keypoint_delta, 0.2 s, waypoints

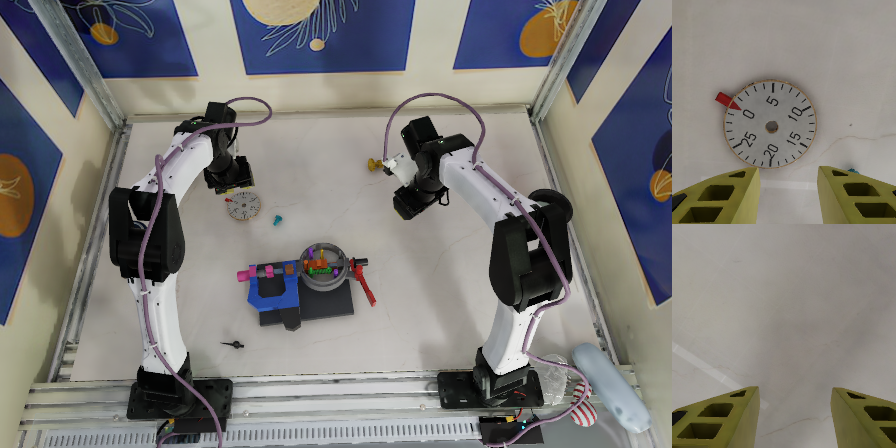R 159 860 554, -10 98 20, 77 -5 63, 35. L -238 890 628, 10 97 22, 97 -14 20, 29. Camera 977, -1 86 51, 100 1 0

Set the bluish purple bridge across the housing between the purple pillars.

R498511500493498482498504490 L457509525496490534484486548
